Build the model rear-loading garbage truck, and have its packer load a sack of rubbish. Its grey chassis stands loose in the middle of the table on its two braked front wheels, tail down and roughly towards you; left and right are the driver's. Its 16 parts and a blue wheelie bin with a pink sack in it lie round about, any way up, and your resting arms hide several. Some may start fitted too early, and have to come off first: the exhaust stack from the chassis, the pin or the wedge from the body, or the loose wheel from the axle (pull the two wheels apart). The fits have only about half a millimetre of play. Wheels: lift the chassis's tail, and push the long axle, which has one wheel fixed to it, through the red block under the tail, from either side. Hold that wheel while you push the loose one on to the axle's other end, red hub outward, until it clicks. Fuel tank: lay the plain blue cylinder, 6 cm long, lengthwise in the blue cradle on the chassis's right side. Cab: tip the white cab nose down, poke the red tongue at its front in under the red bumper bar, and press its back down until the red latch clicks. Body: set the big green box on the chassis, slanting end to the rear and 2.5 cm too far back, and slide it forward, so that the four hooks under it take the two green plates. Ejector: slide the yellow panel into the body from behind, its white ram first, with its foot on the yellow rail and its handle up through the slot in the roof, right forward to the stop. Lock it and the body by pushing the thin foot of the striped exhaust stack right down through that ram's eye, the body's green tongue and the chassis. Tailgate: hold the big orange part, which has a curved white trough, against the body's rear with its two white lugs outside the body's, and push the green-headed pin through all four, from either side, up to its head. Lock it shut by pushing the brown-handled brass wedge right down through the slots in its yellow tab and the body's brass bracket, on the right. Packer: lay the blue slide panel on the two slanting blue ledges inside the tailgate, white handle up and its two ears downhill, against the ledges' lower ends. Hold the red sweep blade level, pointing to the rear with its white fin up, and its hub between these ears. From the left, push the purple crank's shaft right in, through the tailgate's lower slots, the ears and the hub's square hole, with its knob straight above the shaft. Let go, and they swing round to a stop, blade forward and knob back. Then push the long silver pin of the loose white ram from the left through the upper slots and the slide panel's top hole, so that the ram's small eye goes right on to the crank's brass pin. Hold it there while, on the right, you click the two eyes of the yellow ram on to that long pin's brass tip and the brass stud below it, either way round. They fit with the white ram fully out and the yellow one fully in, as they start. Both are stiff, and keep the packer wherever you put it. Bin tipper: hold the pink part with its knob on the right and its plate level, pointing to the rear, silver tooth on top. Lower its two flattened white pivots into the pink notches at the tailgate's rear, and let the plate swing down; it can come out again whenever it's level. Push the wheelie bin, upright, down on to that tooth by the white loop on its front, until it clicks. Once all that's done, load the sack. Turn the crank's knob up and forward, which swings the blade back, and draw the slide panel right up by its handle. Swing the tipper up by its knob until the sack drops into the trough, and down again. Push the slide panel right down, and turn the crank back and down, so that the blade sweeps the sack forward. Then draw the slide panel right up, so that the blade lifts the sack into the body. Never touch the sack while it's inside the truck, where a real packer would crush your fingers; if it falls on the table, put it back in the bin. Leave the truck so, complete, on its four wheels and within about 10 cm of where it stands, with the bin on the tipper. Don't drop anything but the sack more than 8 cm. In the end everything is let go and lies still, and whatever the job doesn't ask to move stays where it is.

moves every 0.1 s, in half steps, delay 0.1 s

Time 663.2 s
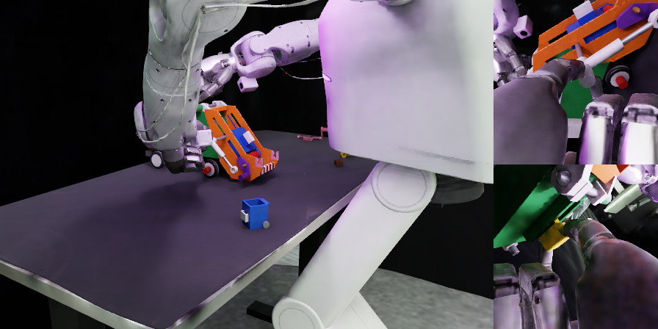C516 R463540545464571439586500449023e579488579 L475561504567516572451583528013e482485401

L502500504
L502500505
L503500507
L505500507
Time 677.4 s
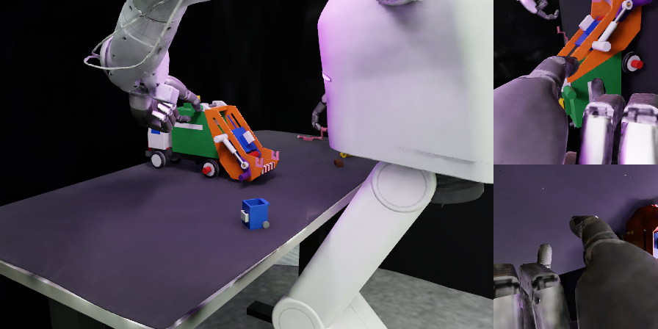C516 R555567577468592479546496411034e650473575 L467543498578544545438567541025e483474399

R526510508503504497500
R526508508502506499500
R527508508502506499500
R527510506503504497500
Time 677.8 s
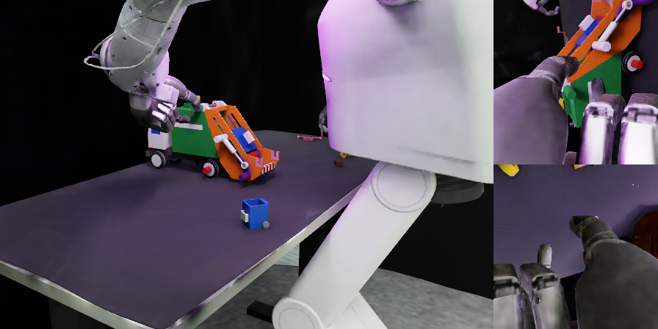C516 R561568579469593482543497410034e652471574 L467543498578544545438567541025e483474399

R520508506
R520508506501504497500
R525510507501506497500
R526510508501504497500
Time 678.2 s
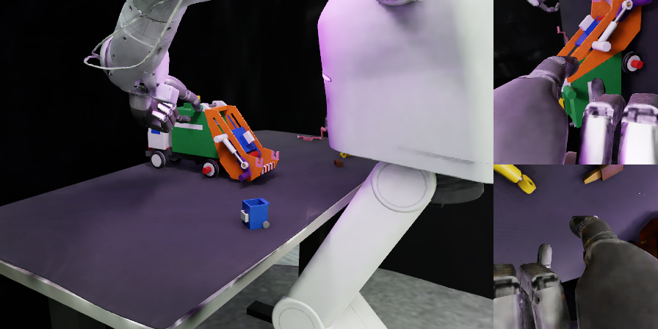C516 R566570580470594484540497409034e653470573 L467543498578544545438567541025e483474399

R526508508504504498500
R526508508504504498500
R527510508501506497500
R526510508501506497500
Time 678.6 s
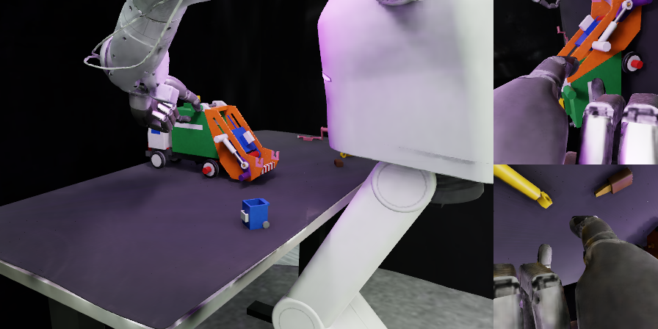C516 R571572582471595486537498407034e655469572 L467543498578544545438567541025e483474399

R520508506
R518506507503502497500
R518506507
R518506505502504499500e511502491
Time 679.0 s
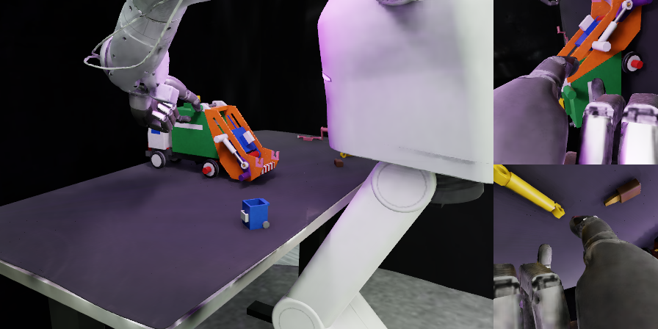C516 R575574583473596488535498406034e656469571 L467543498578544545438567541025e483474399

R517506503e509504491
R511502506502502499500
R512504503
R512504503501502497500
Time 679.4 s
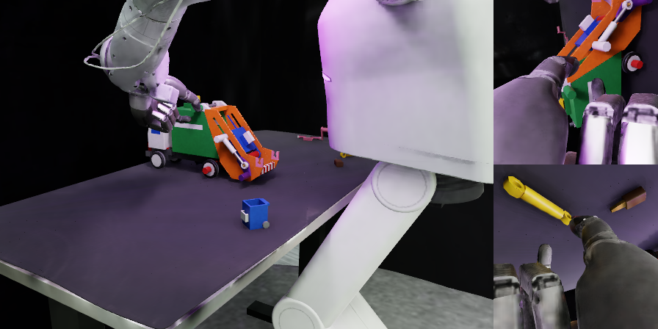C516 R578575584474596489534499406034e657469570 L467543498578544545438567541025e483474399

R511504504
R508504503500502500500
R508504503
R508502503502502499500
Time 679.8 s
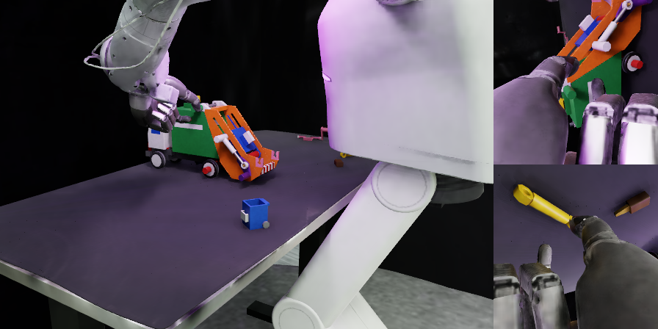C516 R580576585474596490533499406034e657468569 L467543498578544545438567541025e483474399

R508502503
R507502501
R507502501500502500500
R507502501
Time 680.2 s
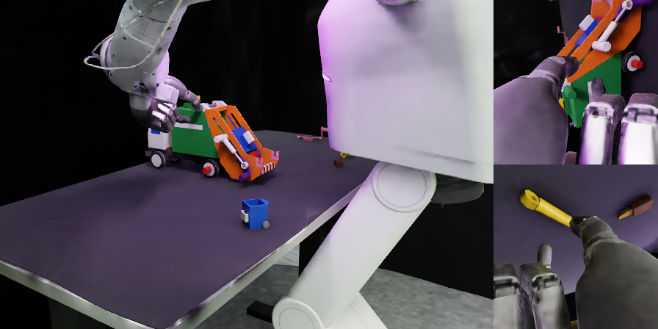C516 R582576585474596491532499405034e658468569 L467543498578544545438567541025e483474399

R508502503
R506502504501502497500
R505504502
R506504499
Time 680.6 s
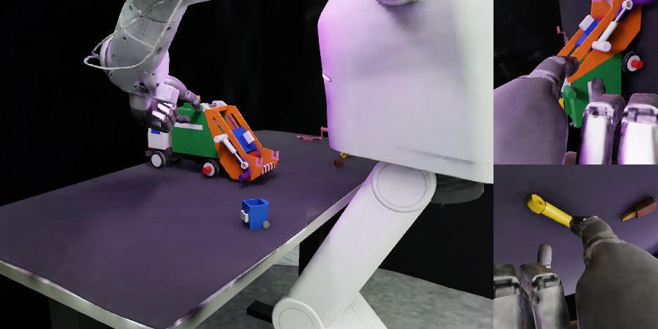C516 R583577586475597492530499405034e658468569 L467543498578544545438567541025e483474399

R507502501
R505500502
hold
hold
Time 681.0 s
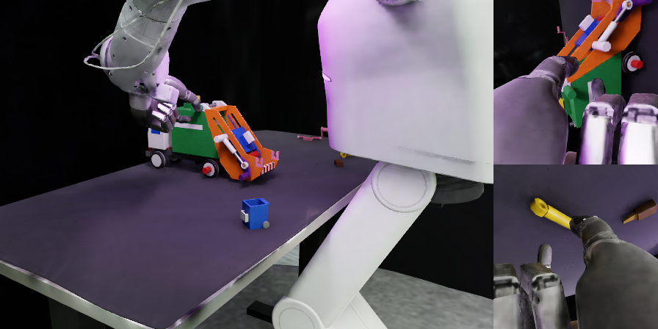C516 R584577586475597492530499405034e658468569 L467543498578544545438567541025e483474399

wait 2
R500504500
R497506499
R495506498
R495506498
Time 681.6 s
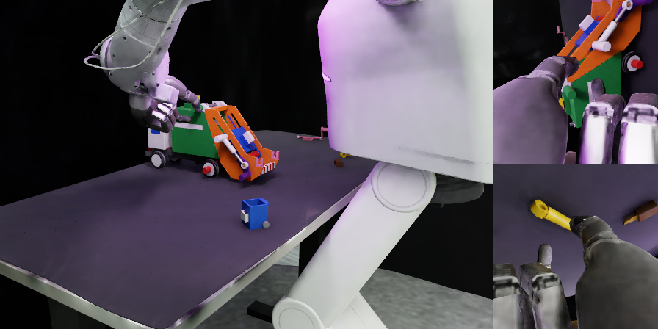C516 R584578586475597492530499405034e657468570 L467543498578544545438567541025e483474399

R496506500
R497504499
R499504498
R497506499
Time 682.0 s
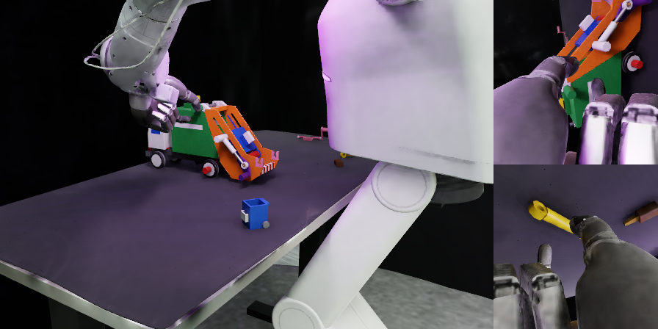C516 R583579585475597492530499405034e656469571 L467543498578544545438567541025e483474399

R497506499
R497506497
R497506499
R497504499
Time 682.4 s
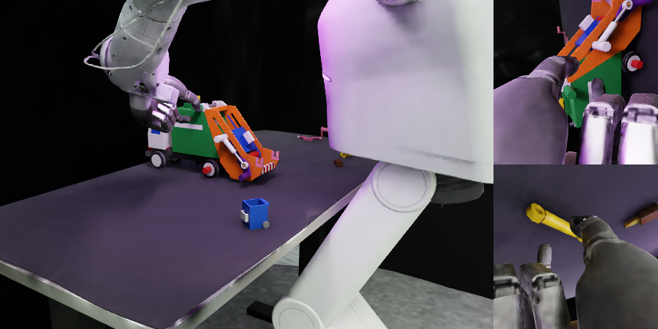C516 R582580585475597492531500405034e655470571 L467543498578544545438567541025e483474399

R497504499
R497506499
R498508501
R498508501
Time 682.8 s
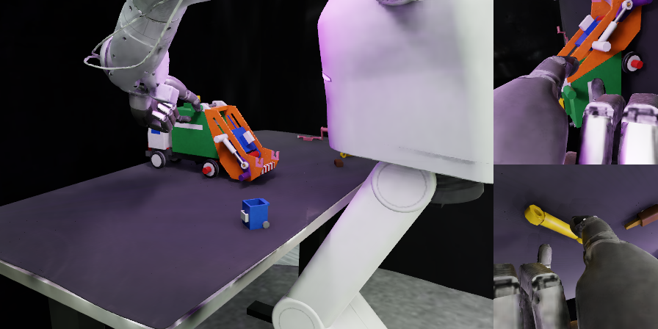C516 R582581585475597492531500405034e654471572 L467543498578544545438567541025e483474399

R497508499
R499504498
R499504498
R500506500
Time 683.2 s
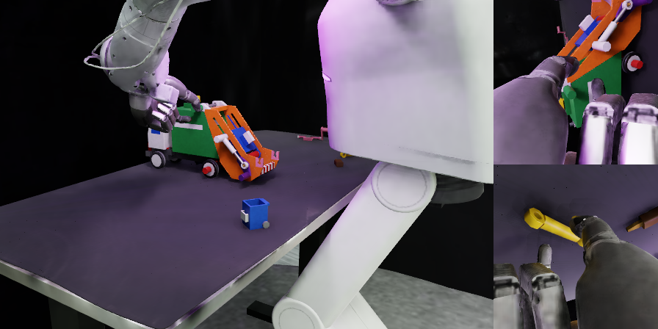C516 R582583585475597492531500405034e653472573 L467543498578544545438567541025e483474399

R497508499
R497508499
R497506499
hold
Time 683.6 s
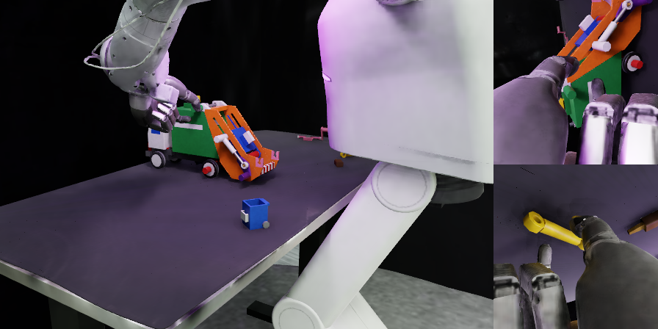C516 R581584585475597492531500405034e652472574 L467543498578544545438567541025e483474399

R500502500
R500504500
hold
R500504500
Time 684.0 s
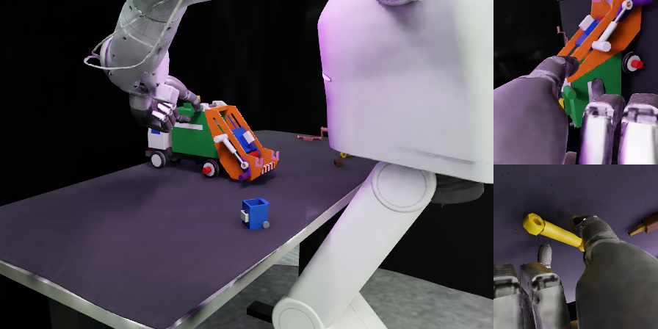C516 R581584585475597492531500405034e651473575 L467543498578544545438567541025e483474399

hold
R497504499
R497506499
R500506500
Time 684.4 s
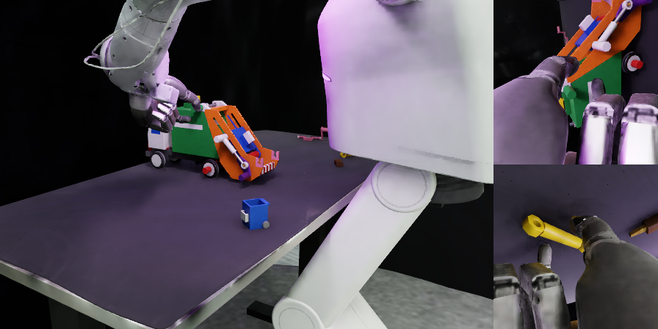C516 R581585585475597492531500405034e650473575 L467543498578544545438567541025e483474399

R500506500
hold
hold
hold
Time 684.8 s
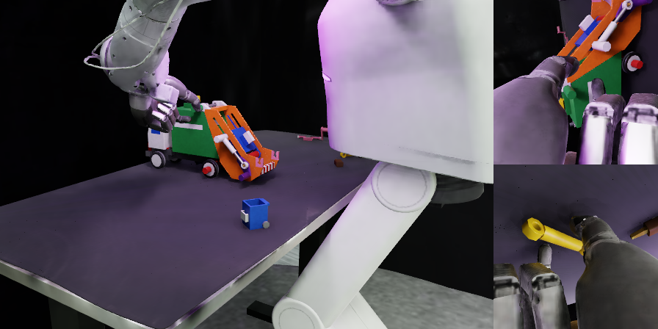C516 R581586585475597492531500405034e650474575 L467543498578544545438567541026e483474399

hold
R500500500500500500464
R500500500500500500464
R500500500500500500492
R500500500500500500493
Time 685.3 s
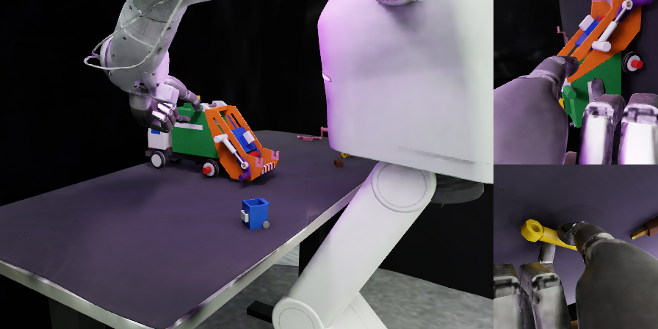C516 R581586585475597492530500405010e650473575 L467543498578544545438567541026e482474399

R500500500500500500493
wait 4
R500490500 L512498503501504497500
R500482500 L522498506502508495500
R498480501 L527500506504510494500
R498480501 L527500508504510494500
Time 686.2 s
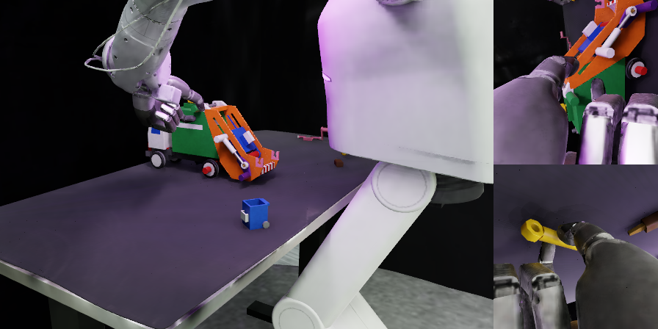C516 R581583584475597491530499405010e652472574 L471543499581541542442568545026e482474400

R500478500 L529500507504510494500
R500486500 L517500503503506497500
R492490492496500502493 L514500502503506497500
R486488484490500502493 L522498506505508496500
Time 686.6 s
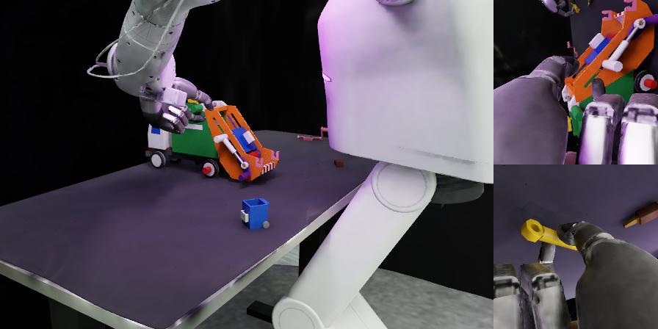C516 R580580584475596490530498405010e654471572 L475543500584537538447569549026e482475401

R486486482488500503493 L525500507504510494500
R486484482490500502493 L524500505502510495500
R485484480490500502493 L524500505503510497500
R486486484490500502493 L522498506505508496500
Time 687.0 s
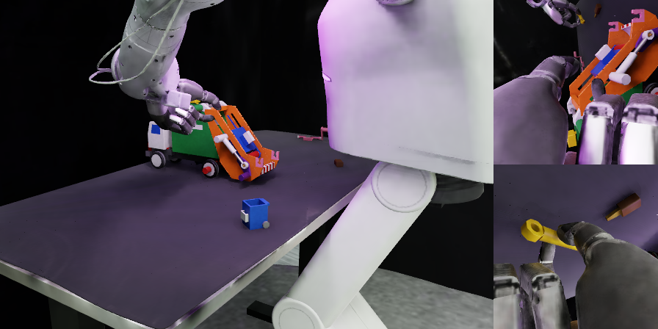C516 R577577580473595482530491405010e655470571 L480543501588533533453569555026e481476403

R485490485488498503493 L522500506504508494500
R483490481488500503493 L522500506502508495500
R482490479488500503493 L523500507502508495500
R482492479488500503493 L525498507505510496500
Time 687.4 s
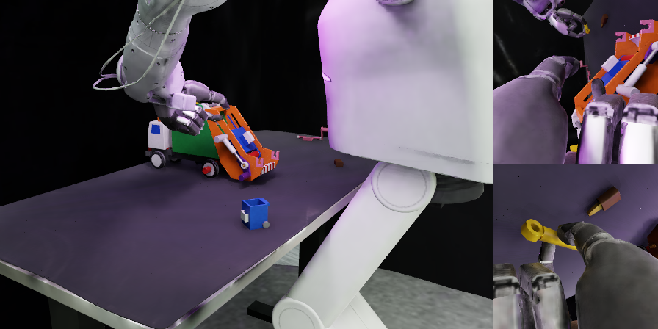C516 R574575576471592474530483406010e656470571 L485543503591529529459570559026e480477405

R482492479488500503493 L524500505505510496500
R484490479488500503493 L522500506502508495500
R484490479488500503493 L522500506502508495500
R482492479486498504493 L522498506504510494500
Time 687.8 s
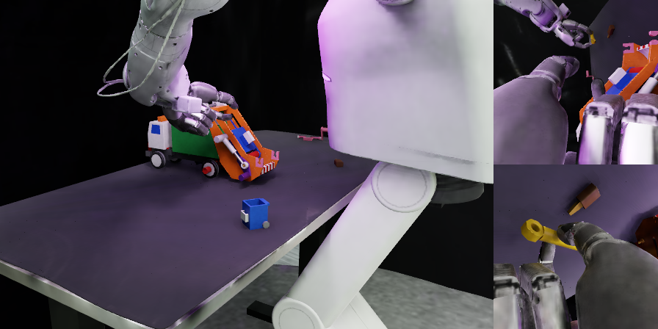C516 R571573571469589466530475408010e655470571 L490543504594525523466570563026e480478408

R481492478486498504493 L524500505504510494500
R482490479488500503493 L525500507505508496500
R482490479488500503493 L524500505503508497500
R482490479488500503493 L522500506502510495500
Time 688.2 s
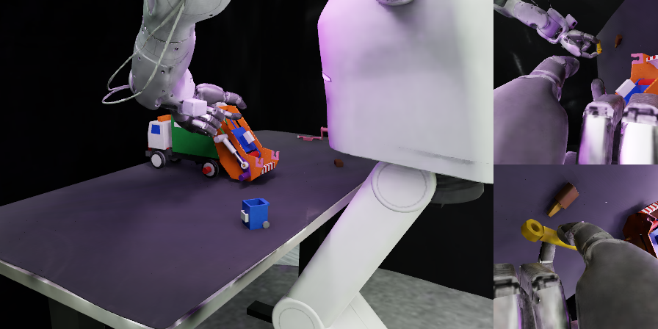C516 R567572567467585458531467411010e655471572 L495543505596521518473569567026e479479411

R481490478488500503493 L522498506504510494500
R481492478488498503493 L525500507505508496500
R482492479486498504493 L525500507505508496500
R482490479486500502493 L524498505504510494500
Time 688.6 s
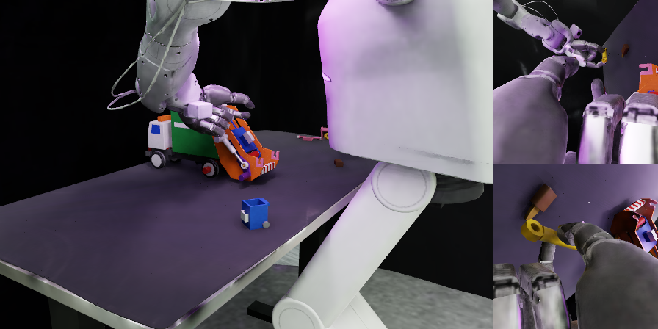C516 R563570562466579450532460414010e653471573 L500542506598517512480568571026e479481414

R482490479487500501493 L522500506502510495500
R482490479488500503493 L522500506502508495500
R482490479488500503493 L512500503
R483492477488500503493
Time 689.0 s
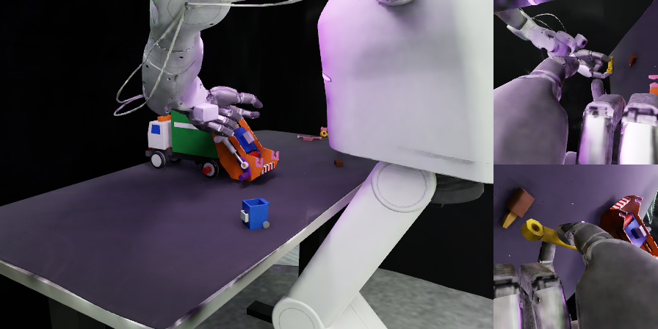C516 R560568558464574443532452418010e652472574 L504542507599513507486567573026e478482416

R483492477488498503493
R482490479486498504493
R482490479486500504493
R482490479488500503493 Le501510493
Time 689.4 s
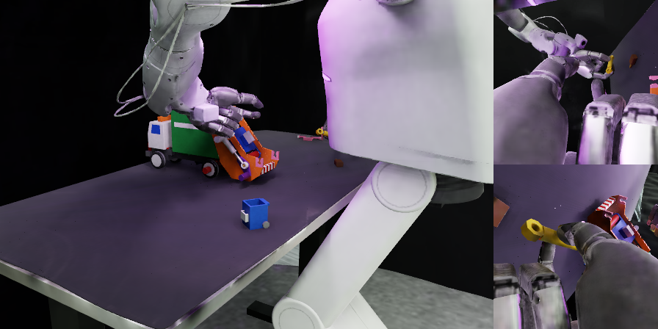C516 R556566554463567436533445423010e650473575 L504542507599513507486567573026e478482416

R482490479488500503493 Le503510492
R483490477488500503493
R483492477488500503493
R481492478486500504493
